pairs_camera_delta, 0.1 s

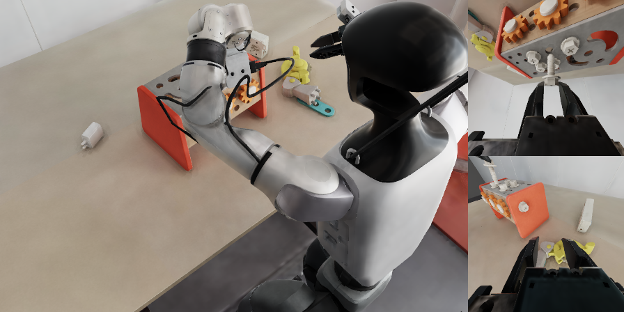R 191 -250 1033, -91 20 36, 11 -72 68, 38. L -38 -206 879, -21 7 97, -93 28 -23, 22. Camera 780, 0 -62 -78

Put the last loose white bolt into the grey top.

R: position x=+0 y=+0 z=+0 rotation rx=+0.0 ry=+0.1 rz=+0.0 grip=+1 | L: position x=+1 y=+2 z=+4 rotation rx=+0.0 ry=+0.2 rz=-0.2 grip=-17
